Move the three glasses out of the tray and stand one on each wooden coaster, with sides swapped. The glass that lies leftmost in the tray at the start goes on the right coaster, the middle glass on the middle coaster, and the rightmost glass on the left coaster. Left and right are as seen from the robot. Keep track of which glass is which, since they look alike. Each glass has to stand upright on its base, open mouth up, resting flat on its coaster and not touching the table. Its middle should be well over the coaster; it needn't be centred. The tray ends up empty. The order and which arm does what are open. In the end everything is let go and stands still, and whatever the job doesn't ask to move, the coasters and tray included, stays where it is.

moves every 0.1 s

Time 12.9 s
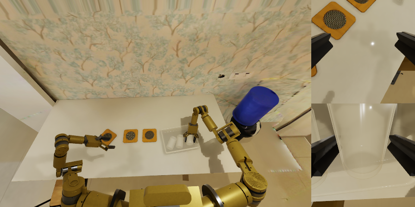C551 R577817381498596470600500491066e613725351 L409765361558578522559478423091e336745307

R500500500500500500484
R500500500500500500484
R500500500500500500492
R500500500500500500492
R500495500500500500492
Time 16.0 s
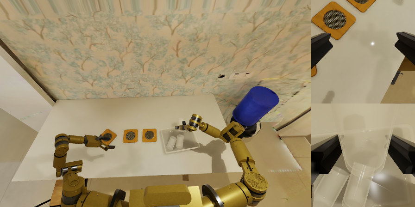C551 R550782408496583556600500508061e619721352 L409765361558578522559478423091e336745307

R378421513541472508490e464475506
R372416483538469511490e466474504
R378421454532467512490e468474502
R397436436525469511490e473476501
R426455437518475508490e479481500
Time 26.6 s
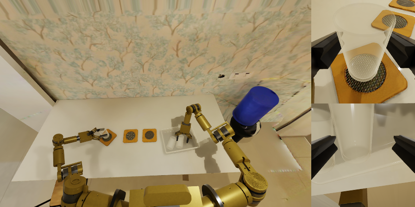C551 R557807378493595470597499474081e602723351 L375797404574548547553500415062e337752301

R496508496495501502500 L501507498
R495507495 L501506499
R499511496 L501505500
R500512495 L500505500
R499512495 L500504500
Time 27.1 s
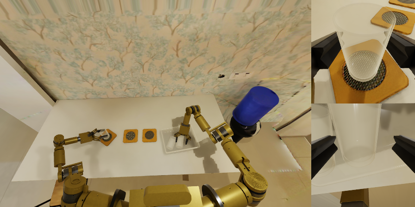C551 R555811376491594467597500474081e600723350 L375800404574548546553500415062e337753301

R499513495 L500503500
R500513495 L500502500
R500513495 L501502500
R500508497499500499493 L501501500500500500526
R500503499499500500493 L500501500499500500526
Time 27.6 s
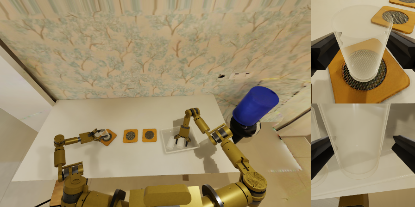C551 R555817373492594466596499474078e600727349 L375801404575548547553500415074e337753301

R498499500500500500485 L500500500499500500521
R500500500500500500485 L500499501500500500505
R500500500500500500485
R500500500500500500485
R500500500500500500485
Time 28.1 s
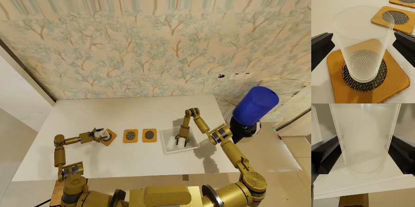C551 R555817374492594467596499474061e600727349 L375801404575548546553500415086e337753301

R500500500500500500493
R500500500500500500493
R500494500500500500493 L499496499
R500489500 L498492498
R500488501 L497490498
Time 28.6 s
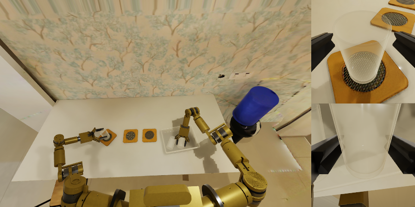C551 R554815373492594467597499474061e600726350 L375799404575548546553500415086e337752301

R500488501 L497490498
R501487503504500499490 L497490499
R501487504508500498490 L496490499
R503489504509500497490 L496490499
R504490504509500497490 L497490499
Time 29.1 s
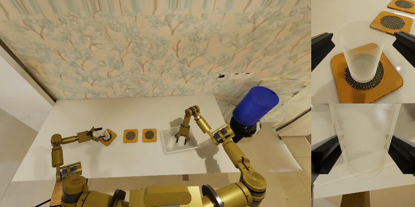C551 R554807375494597477596500473061e605729350 L374794403575548546553500415086e335751300

R502489505510499497490 L497490498
R502489505509499497490 L497489498
R502489504509499498490 L497490499
R502488504509500498490 L497490499
R503488504509500497490 L497490499
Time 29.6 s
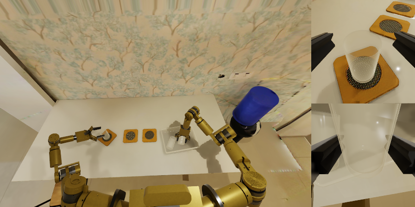C551 R555801377498600494596500473061e609730349 L373789402575548546553500415086e334750299

R501488504509499497490 L497490499
R501488504509499497490 L497489499
R501487505509500497490 L496489498
R500492503506500499490 L497494499
R500498501 L499498500
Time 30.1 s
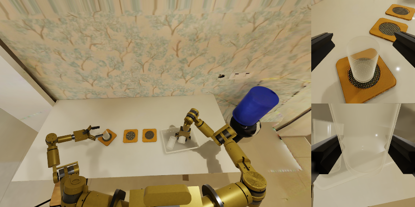C551 R555796379501600507596500473061e609730349 L371784401575548546553500415086e332748299

hold
hold
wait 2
R495497508504498499490e498497501
R482487530516493499490e495492502
R460469553531485501490e492485504
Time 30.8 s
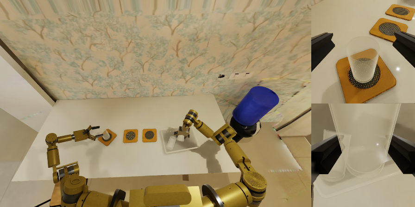C551 R550793388501597524598504480061e609728350 L371784401575548546553500415086e332748299

R435446561542478502490e490479505
R412423549547471504490e487473506
R393407519548464506490e488470505
R389407483544461507490e489469504
R400421452536462506490e490471503
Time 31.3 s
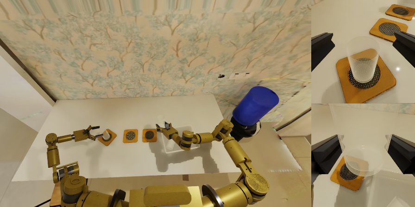C551 R501752397457550575589508545061e603715352 L371784401575548546553500415086e332748299

R426444442526468503490e493477502
R456469455515480501490e495485501
R484488481506492501490e497493500
R497497496
hold
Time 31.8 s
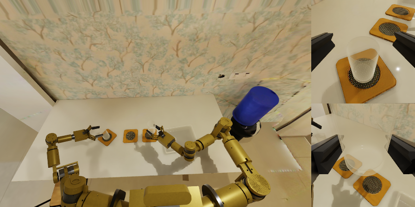C551 R485741382437534570575500567061e602710352 L371784402575548546553500415086e333748299

hold
hold
hold
L510498501500501499500e504503503
L538492502499505497500e515508513
L575482501497511495500e531512528
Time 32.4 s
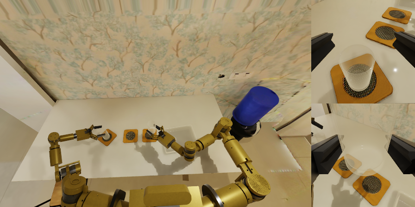C551 R485741382437534570575500567061e602709352 L381782402578547542549496413086e337750303

L606467499497515493500e547513541
L625451495498518494500e562510550
L633438487500520496500e574501555
L632426478503520498500e582490555
L623420469504519500500e585479549
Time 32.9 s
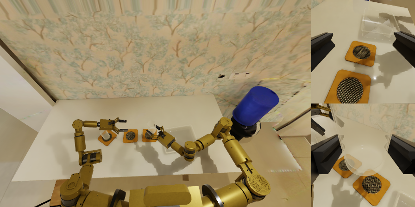C551 R485741382437534570575500567061e602709352 L443755396589543514520489403086e369751328

L609420463506516502500e584469541
L591425460508512503500e577466530
L572435461507509503500e566466520
L551450468506506502500e550471512
L531469479505504501500e531482505
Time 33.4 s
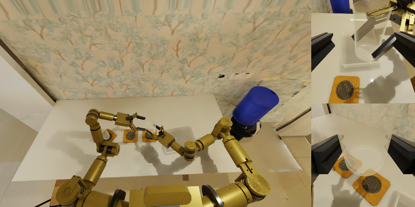C551 R485741382437534570575500567061e602709352 L481724380588547503504498400086e401737341

L513487490502502500500e513493501
L503497498
hold
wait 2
R496498500 L504501499
R492496500 L507502499
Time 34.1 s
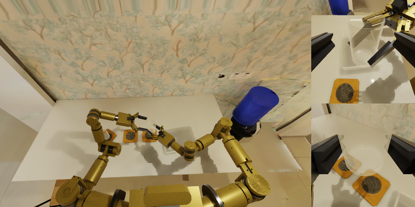C551 R485740383438534570575500566061e601709352 L483723379588547503504499400086e404735342

R494497499 L505502500
R494497499e493490500 L505502500
R493497500e492488499 L506502499
R494495500 L506502499
R494496499 L505502499500500500493
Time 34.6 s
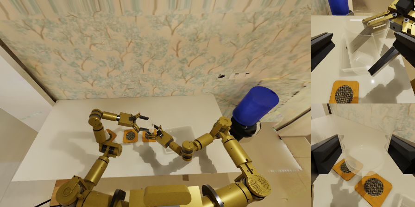C551 R482739382437534570575500566061e598706352 L486723379588547503504499400086e405736341

R494497500 L505503499500500500493
R494497500 L505503499500500500492
R496498499 L504502500
R498499499e496493499 L502500500500500500485
Re498493500 L500500500500500500485
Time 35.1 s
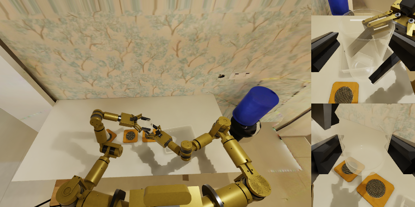C551 R480738382438534570575501566061e597704352 L488724379588547503504499400069e406736341

L500500500500500500485
L500501500500500500485
L500500500500500500485
L500500500500500500493
L500500500500500500493
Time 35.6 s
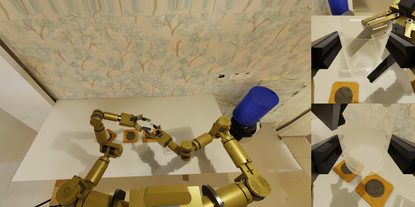C551 R480738383438534571575500566061e597704352 L488724379588547503504499400063e406736341

R500500500500500500521 L500500500500500500493
R500500500500500500521
R500500500499500500517
hold
hold
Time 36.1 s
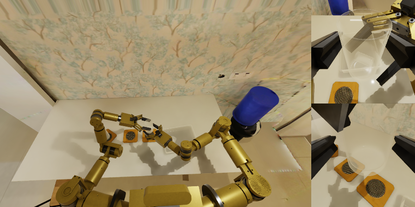C551 R480738382437534570575500567081e597703352 L488724379588547503504499400063e406736341

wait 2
R502496497 L497497501
R505493494 L493493503
R506490493 L491491504
R506491493 L491491505
R503494496 L494494503
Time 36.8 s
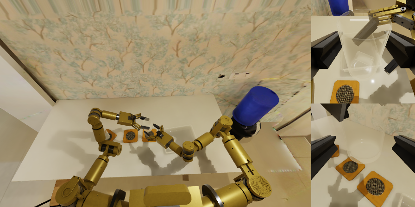C551 R482734379437534570574500567081e597701352 L485721380588547503504499400063e405734342

R501498499e498494499 L498498502
Re498495500
hold
hold
hold
L497506504e497505499
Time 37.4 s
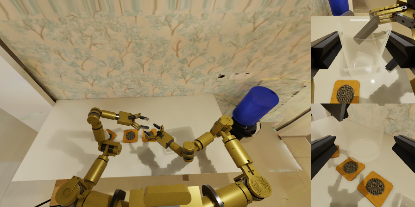C551 R482734379437534570575500567081e597700352 L485721380588547503504500400063e403735341

L490523516499497497490e487519493
L479547531497494495490e475539484
L465573541496490495490e464551475
L449594544495487497490e455557464
L435609540496485500490e451555456
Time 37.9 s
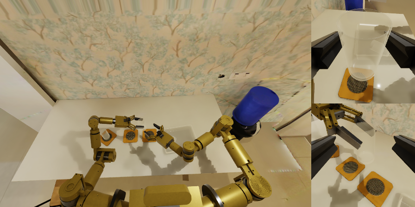C551 R482734379437534570575500567081e597699352 L468752399590540516518498402063e389754331

L424613532498484503490e450548451
L423606519499485506490e455538451
L432587508499488507490e464526459
L456555501499493505490e477514474
L481523499499497502490e490505489
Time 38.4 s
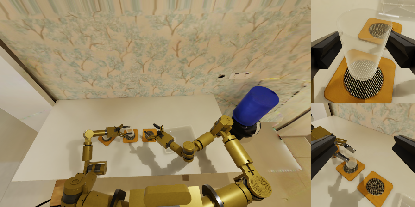C551 R482734379437534570575500567081e597700352 L437793405582548533537500407063e372768311

L495506499
hold
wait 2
R501500504499502500500e497501499
R506500518497507501500e495505499
R513502534492513503500e494511499
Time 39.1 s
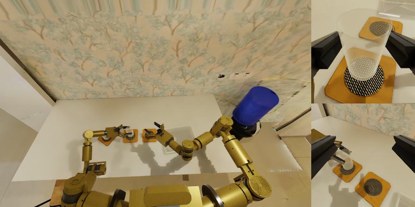C551 R484733385442536573579504561081e596701352 L436793406581548533538500407063e371769311

R522509547487519504500e493516498
R533521553482524503500e491520498
R544537550476527502500e490523497
R552553539471528502500e491525496
R556569522467527502500e492527495
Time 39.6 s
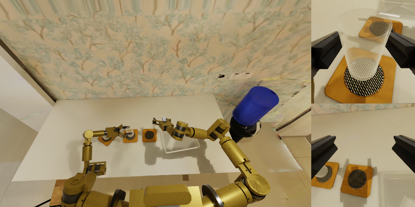C551 R506751409476565572597522513081e592711350 L436793405581548533538500407063e371769311

R556580500463526501500e493527495
R553584478461524500500e492525494
R544581459460520500500e493524494
R533572445461516501500e494522494
R524558439465513502500e496520494
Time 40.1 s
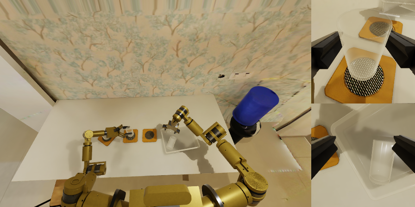C551 R530790393496598517593511464081e588722347 L436793405581548533538500407063e371769311

R516543442470510502500e497516495
R509529453477507502500e497511496
R504515471487504501500e498506498
R501506489495501500500e499502499
R500501498
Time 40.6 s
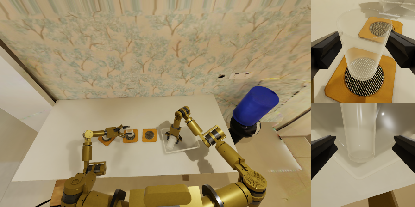C551 R534801377495599489589500454081e587727346 L436793405581548533538500407063e371769311

hold
hold
hold
R498505498497500502500 L499502499
R497508497494499503500 L499505499
R497509497493499503500 L498507499
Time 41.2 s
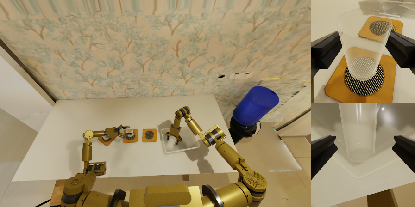C551 R533803376493598483590499456081e587726346 L436794405581548533538500407063e371769310

R496509498493500504500 L498507499
R496509497493500504500 L498507499
R497508497493500503500 L498507499
R497508497496500502500 L499507499
R497508496 L500506500
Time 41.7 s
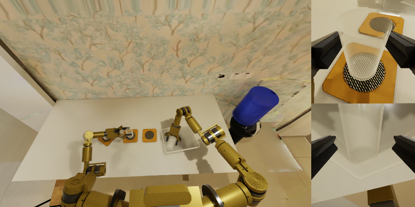C551 R531808375488596474590500456081e584721346 L435798405581548533538500407063e371770309

R498511497 L500505500
R499513496 L500504500
R498513496 L500504500
R498513496 L500504500
R498512496 L500503500
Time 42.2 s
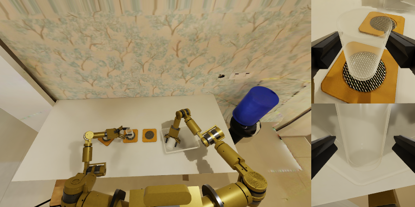C551 R530813373487596474590500456081e584724345 L435799405582547534538500407063e371770309

R499512495 L500503499
R500508497500500500493 L500502499500500501526
R500503499500500500493 L500501500499500501526
R500500500500500500485 L500501499499500500521
R500500500500500500485 L500500500500500500505
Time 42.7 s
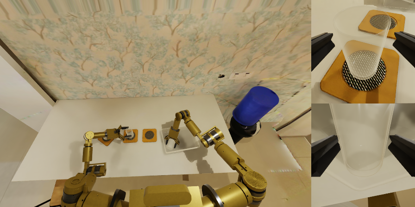C551 R530816372487596474590500456067e584727345 L435800405581548533538500407087e371770309

R500500500500500500485
R500500500500500500485
R500500500500500500485
R500500500500500500493
R500500500500500500493
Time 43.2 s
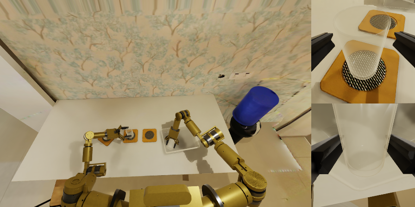C551 R530816372487596474590500456061e584727345 L435800405581548533538500407087e371770309

R500495500500500500493 L499496500
R500489500 L498491499
R500488500 L497489499
R500488501 L496489500
R501487503503500498490 L496489500
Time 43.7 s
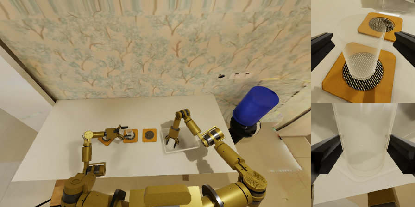C551 R530811372488596474590500456061e585726345 L435796404581548533538500407087e370769309

R501487504506500497490 L497489500
R501488504507499497490 L497490500
R503489504507499496490 L497490500
R502488504508500496490 L497489499
R501488504508500496490 L497489499
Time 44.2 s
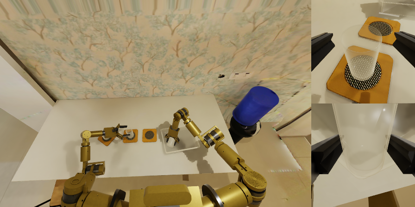C551 R531804374494599488590500456061e586728344 L433791404581548533538500407087e369768310

R502489504508499496490 L496489500
R501488504507499497490 L496489500
R501488504507500497490 L497489500
R501488504508500496490 L497490499
R501487503508499496490 L497490499
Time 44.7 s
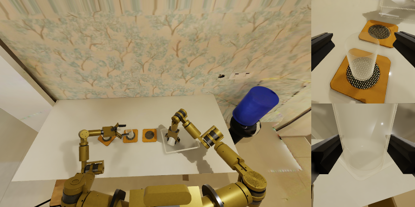C551 R532799376501600501590500456061e585729344 L432786403581548533538500407087e368767311

R501487503507499496490 L497489500
R500492502504500498490 L498493500
R499497501 L499498501
hold
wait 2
R499497507504499500490e501499501
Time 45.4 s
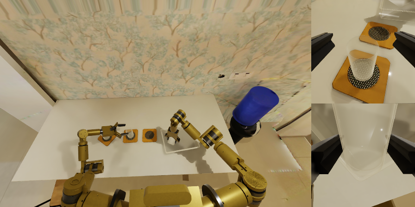C551 R532796377503600507590500456061e585728344 L431783403581548533538500407087e367766312

R495488528513496500490e504496503
R489473552525491500490e507491505
R481453566535486500490e511487507
R470435566541481500490e514482509
R456421552543476500490e516479510
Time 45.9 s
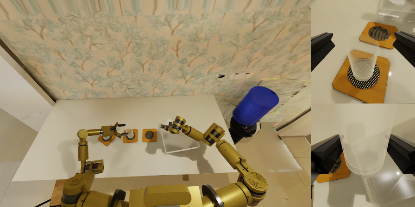C551 R519773404492581559597520486061e589722347 L431783403581548533538500407087e367766312

R445416528543471499490e517477510
R439422498540467499490e519476510
R440438470534466498490e520476509
R449458451527468496490e518477507
R461476444520471496490e516479505
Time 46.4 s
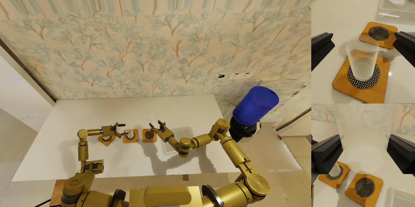C551 R490742393448535578585508553061e598711351 L431783403581548533538500407087e367766312

R475490450514477496490e514484504
R489497469508487497490e508490502
R497499488503496499490e502496501
hold
hold
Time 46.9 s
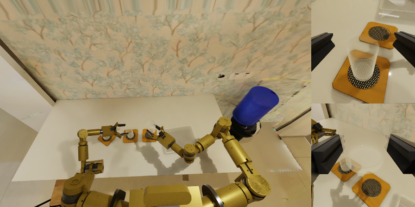C551 R486741382437529572575500566061e601708353 L431783403581548533538500407087e368766313

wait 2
L510490499500502499500e504498505
L535466495500506496500e516491518
L563435489499510494500e530481534
L582411479500514495500e541468545
L585399468502517497500e547456550
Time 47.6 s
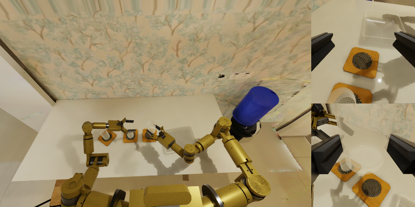C551 R486741382437529572575500566061e601708353 L457756397588543518523494403087e379757326

L577401458503517500500e548448546
L563413455505514503500e544446538
L545433460506511505500e535452527
L526459474504507504500e522467516
L510482490502503501500e509486506
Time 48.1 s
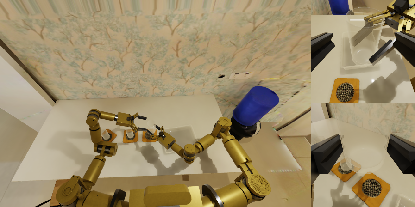C551 R486741382437529572575500566061e601707352 L482723379588547503503500400087e396736342

L503496498
L500500500
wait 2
R496498500 L504502500
R492496500 L508505500
R494497500 L505504500
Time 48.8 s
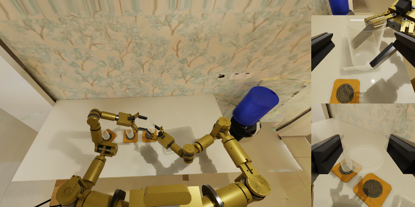C551 R484740382437529572575500566061e600707352 L484724380588547503504499400087e397736342

R495497500 L505504499
R494496500e495489500 L507504500
R494496500e495487500 L506504500
R494495500 L505504500500500500493
R494497500 L506504500500500500493
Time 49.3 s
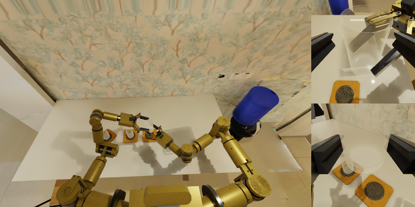C551 R481738382437529572575500566061e597704352 L487725380588547503504499400083e398737341

R494497500 L506504499500500500492
R496498500 L504503499
R498499500 L502502500500500500485
Re501494500 L500500500500500500485
Re501494500 L500500500500500500485
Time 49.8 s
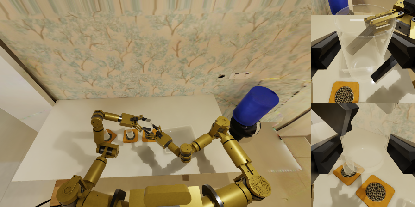C551 R480738383437529572576500566061e596703352 L488726380588547503504499400064e399738341

L500500500500500500485
L500500500500500500485
L500500500500500500493
L500500500500500500493
R500500500500499500521 L500500500500500500493
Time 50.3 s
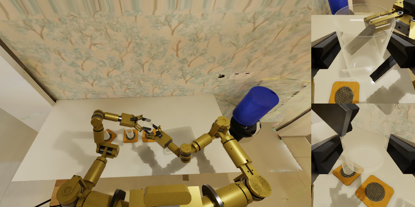C551 R480738383437529572575500566063e596702352 L488726380588547503504499400062e399738341

R500500500500500500521
R500500500500500500517
hold
hold
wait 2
R503496497 L496497502
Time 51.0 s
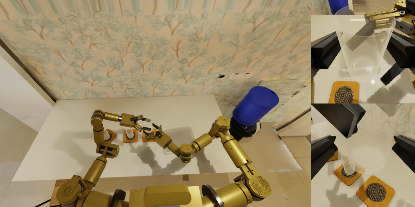C551 R480737382436529571575500567081e596702352 L488727380588547503504499400062e399738341

R506493494 L493493503
R506491493 L492491504
R506491493 L491491505
R503494496e500489500 L494494503
R500497499e499492499 L498498501
